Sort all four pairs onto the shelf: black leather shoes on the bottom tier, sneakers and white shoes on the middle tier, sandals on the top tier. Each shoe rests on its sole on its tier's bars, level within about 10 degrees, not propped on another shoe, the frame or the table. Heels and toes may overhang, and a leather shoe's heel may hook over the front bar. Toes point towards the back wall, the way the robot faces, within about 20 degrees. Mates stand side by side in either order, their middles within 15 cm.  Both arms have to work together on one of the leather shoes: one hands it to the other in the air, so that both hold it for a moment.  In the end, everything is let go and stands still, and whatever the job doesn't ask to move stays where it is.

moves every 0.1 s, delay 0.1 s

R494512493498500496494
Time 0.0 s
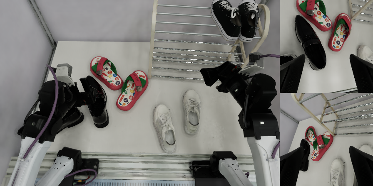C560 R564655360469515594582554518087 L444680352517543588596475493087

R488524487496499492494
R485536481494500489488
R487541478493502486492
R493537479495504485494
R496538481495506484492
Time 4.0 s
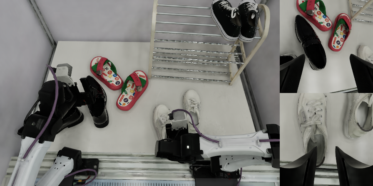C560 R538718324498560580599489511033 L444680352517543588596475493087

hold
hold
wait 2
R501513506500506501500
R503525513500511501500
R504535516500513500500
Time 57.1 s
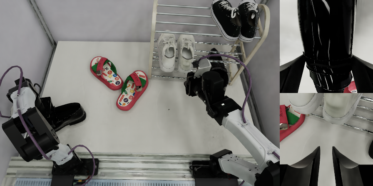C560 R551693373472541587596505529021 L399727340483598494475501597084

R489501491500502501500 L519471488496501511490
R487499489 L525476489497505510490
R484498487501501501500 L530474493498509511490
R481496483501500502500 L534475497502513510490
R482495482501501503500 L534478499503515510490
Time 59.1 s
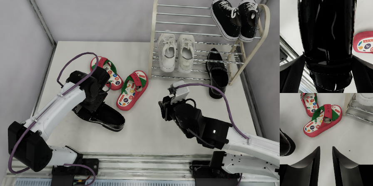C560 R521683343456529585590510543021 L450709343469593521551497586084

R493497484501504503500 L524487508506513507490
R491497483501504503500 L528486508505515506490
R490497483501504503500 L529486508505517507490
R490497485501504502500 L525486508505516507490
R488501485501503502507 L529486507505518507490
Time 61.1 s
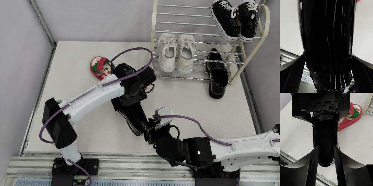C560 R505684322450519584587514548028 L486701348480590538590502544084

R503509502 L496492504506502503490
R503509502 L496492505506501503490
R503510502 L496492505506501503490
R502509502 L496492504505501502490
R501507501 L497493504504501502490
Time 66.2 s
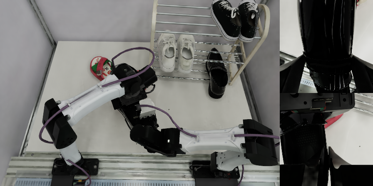C560 R502700339475528593596494528007 L485699349477588543591503542084

L500501500500500500514
hold
hold
R500497501
R497488501502500507494 L498502499
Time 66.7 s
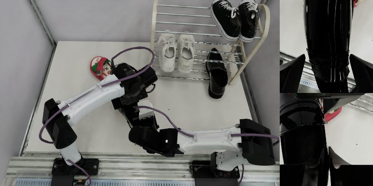C560 R503704339477531592595488528007 L485699349478588543590502543086

R496486501502500509494 L498502499
R496487501502500508494 L498502499
R497487501502500507494 L498502499
R501499491501500506494 L497491500504501503500
R506513481501499503494 L497480501508500505500
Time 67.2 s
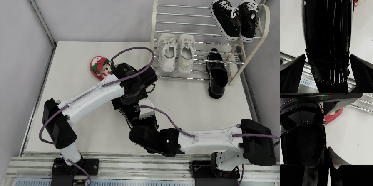C560 R503702339476529592596492528007 L485699349478587543590502543086

R521518478498499499494 L488470509513500507500
R532514478496499497494 L479463518516498509500
R541505483495499497494 L468465525516497511500
R547500487494500496494 L458471523512498510500
R550504488493499493494 L450477520508500508500
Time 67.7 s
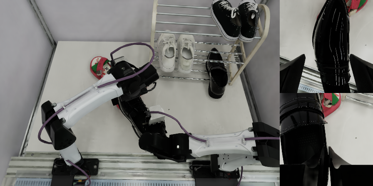C560 R512704334474530592596497528007 L483689353475580555591499542086

R550510488491498489494 L445482517504501507500
R538516489492498488494 L458490511502502506500
R539519491491498487494 L463498509499504505500
R541522493490499486494 L464505508496506504500
R549523495488499486494 L458509507493507503500
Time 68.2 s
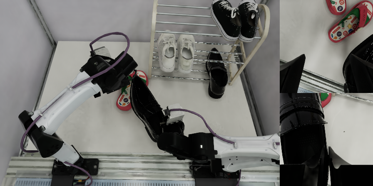C560 R526701331474536590596499529007 L466681357473576559591499543086

R541519496490500488494 L467506506494506501500
R541520498490500488494 L475504504494507500500
R540525500489500486494 L481506503493508499500
R546529503486501485494 L477510504492508499500
R536525501489499485494 L483510504493506499500
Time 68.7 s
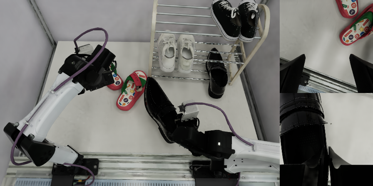C560 R541703333479544587597499524007 L451680358474579556592502540086

R533525501488499486494 L482508503494507499500
R531527501488499487494 L481506504494507498500
R533528503487500488494 L477507505493507498500
R539527506489504489494 L471507505493506498500
R537526505491505491494 L472507504493508497500
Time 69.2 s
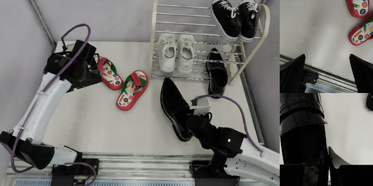C560 R557709337492553585599494512007 L440680358476582551592504538086

R531525504493504492494 L475506505494509497500
R526522504497506495494 L474506505494509497500
R518516505501507497494 L475505506494510497500
R510510505503506499494 L479504507495509497500
R509506507505507500494 L482502508496509497500
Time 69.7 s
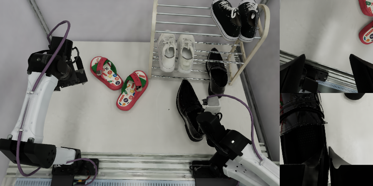C560 R571716339508555583599489498007 L426681357479587545594505535086

R511503508506509500494 L487502508496509497500
R513503508506511500494 L488503508496508497500
R512503507505510499494 L489505507495506497500
R507502505504507500494 L494505506496505497500
R506501505503506500494 L497505506496505497500
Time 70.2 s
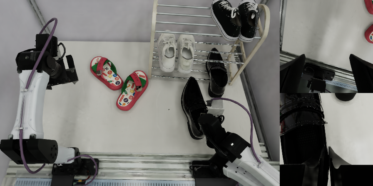C560 R575718341515550585599490488007 L419680358482588544595505531086

R505501504503506500494 L496504505497504497500
R506502504503506500494 L494504505497503497500
R506503504502506499494 L492504505497503497500
R506503503502505499494 L493504506497503497500
R504501503501504499494 L497505506497503497500
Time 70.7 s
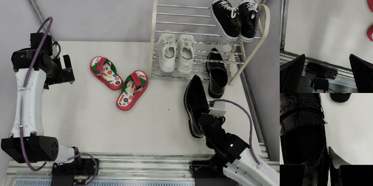C560 R577718342520546586598492482007 L416680358483589543596504529086

R503501503501503499494 L500505506497503497500
R502501502 L502505506498503497500
R501502502 L502504506498502497500
R501502502 L501504506499502497500
R501502502 L501504506499502498500
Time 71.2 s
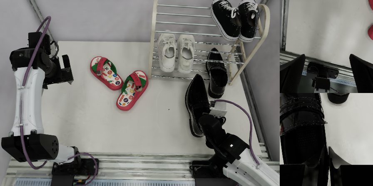C560 R578718342521545587598493480007 L416680358484589542596504528086

R501502501 L501504505
R501502500 L501503504
L501501503
L500499502
L499499502
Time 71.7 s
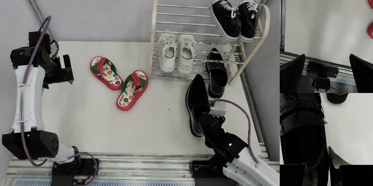C560 R578718342523545586597492479007 L416681359486590540597503526086

L499499502
L499499502
L499499502
hold
hold
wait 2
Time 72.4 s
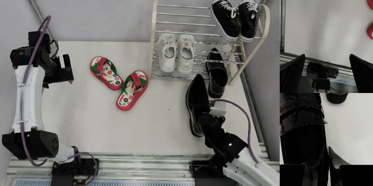C560 R578718342523545586597492479007 L416681359486590541597503526086

hold
R494493513502497501494
R489486525505494503494
R483480537508490505494
R481481531508489506494
R482480537507488504494
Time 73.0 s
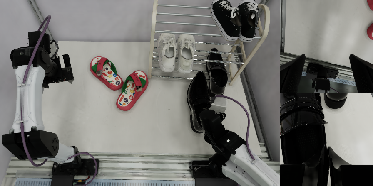C560 R579717347525544587597492476007 L416681360486590541597503526086

R487482542506489502494
R492483544505491502494
R495482549504492501494
R492476554505490502494
R489469554508490504494
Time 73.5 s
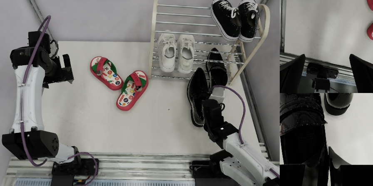C560 R582722358526549583597488477007 L416681360486590541597503526086

R490467558509490504494
R490470559508490504494
R491474554507491503494
R493478555505491503494
R494480555503491503494
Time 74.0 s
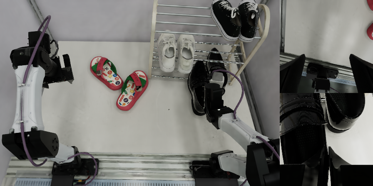C560 R584721373526552581597487477007 L416681360486590541597503526086

R494480550504492503494
R495481552503493503494
R496483549502493503494
R496483546502493503494
R497484541502494503494
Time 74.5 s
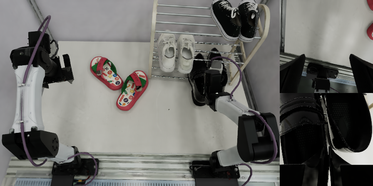C560 R586722389527556579596486477007 L416681360486590541597503526086

R495487533502494503494
R494488530502494503494
R494488527502493503494
R494489522502494503494
R494491517502494503494
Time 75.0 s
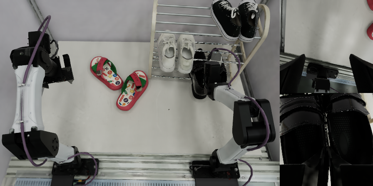C560 R588723398528557577596486476007 L416681360486590541597503526086

R494494514501494503494
R494496512501494503494
R495499512500494503494
R495499512500494503494
R495498511500494502494
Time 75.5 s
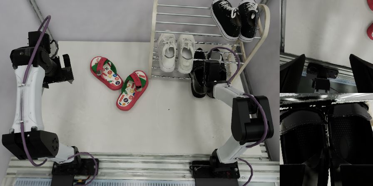C560 R587724400527558577596487476007 L416681360486590541597503526086

R495496510501495502494
R495496508501495502494
R495496508501494502494
R495496508501494502494
R495496508501494502494
R494496507501495502494
R494496506501495502494
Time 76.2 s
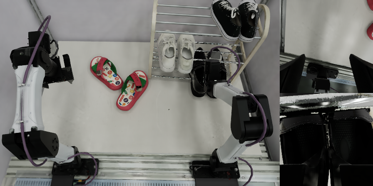C560 R588725401526558577596487477006 L416681360486590541597503526086

R494496504501496502494
R494496503501497501494
R495496502
R496496502
R498496501
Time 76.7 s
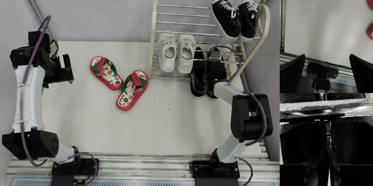C560 R587725402523559578597488481006 L416681360486590541597503526086

R499496501
R500496501
R501496501
R501496501
R501497500
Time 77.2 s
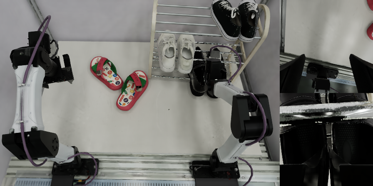C560 R587724402522559578598489481006 L416681360486590541597503526086

R501498499
R501498499
R501498499
R501498499
R501498499
R501498500
hold
